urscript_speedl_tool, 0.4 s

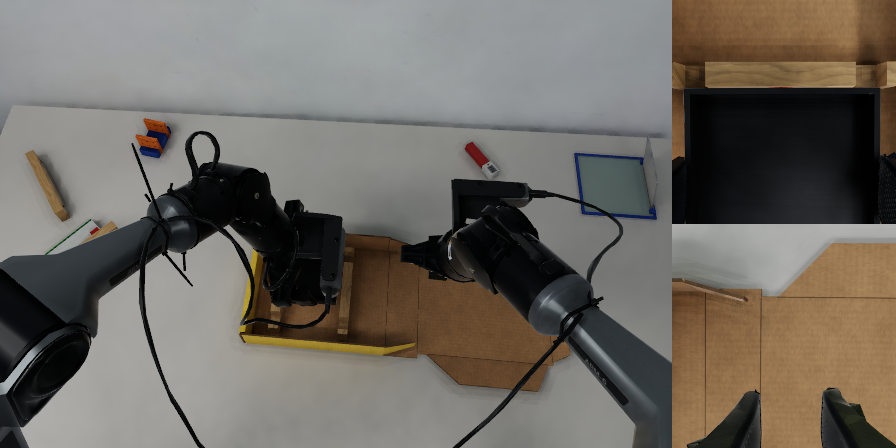R 151 688 297, 1 95 33, 100 1 -6, 25. L -37 735 300, 34 94 -4, -9 -1 -100, 78. Camera 821, 0 89 46, 100 0 0

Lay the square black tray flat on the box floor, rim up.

speedl(in_tool([0.000, 0.000, 0.000, 0.00, 0.00, 0.00]), a=5) # right
rq_move(188) # right
speedl(in_tool([-0.021, -0.003, 0.057, 0.01, 0.00, 0.00]), a=5) # left
rq_move(84) # left
